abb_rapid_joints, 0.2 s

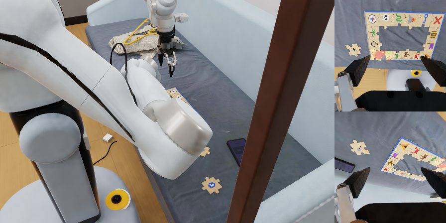R joints -15 60 -63 104 -83 24 -60, 387 30 130, 42 22 -88, -46 89 0, 97. L joints -26 -46 91 -85 -148 37 -44, 479 264 185, 0 0 -100, 4 -100 0, 96. Camera 81 -682 823, 30 70 -64, 92 -40 -1
T_ROB_R: MoveAbsJ [-15.3,60.3,-63.1,103.7,-82.6,23.7,-59.9], vmax, fine, tool0;
T_ROB_R: g_MoveTo 96.6;
T_ROB_L: MoveAbsJ [-26.2,-45.8,90.6,-84.6,-148.3,37.0,-44.1], vmax, fine, tool0;
T_ROB_L: g_MoveTo 96.4;

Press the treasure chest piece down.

Stop;
